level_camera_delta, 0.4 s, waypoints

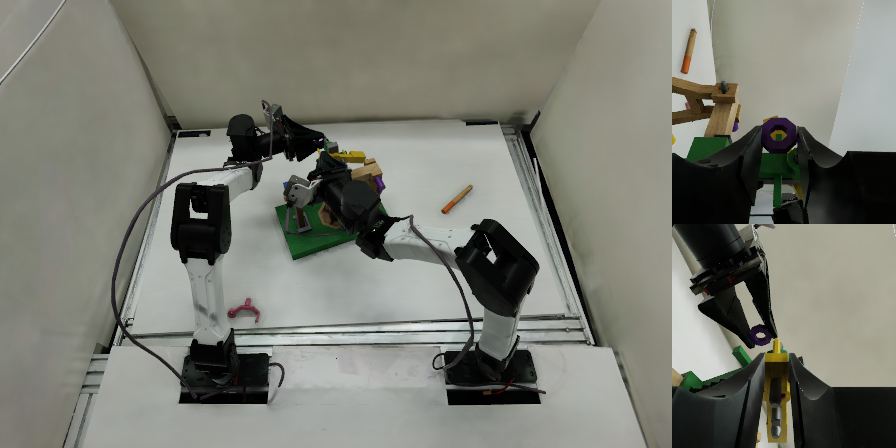R -53 678 596, -56 -8 82, 39 -91 17, 18. L -66 720 699, 92 1 38, -3 -100 8, 28. Camera 964, -2 85 53, 100 3 0

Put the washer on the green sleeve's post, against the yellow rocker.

R500500500500500500482 L506475492507502499472
